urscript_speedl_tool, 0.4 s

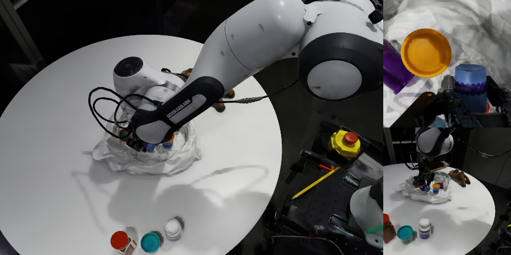R -145 826 480, 0 100 -2, -50 -1 -87, 43. Camera 866, 0 84 55, 100 0 0

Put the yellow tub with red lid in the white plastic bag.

speedl(in_tool([0.010, -0.002, 0.019, 0.00, 0.00, 0.00]), a=5)
rq_move(246)
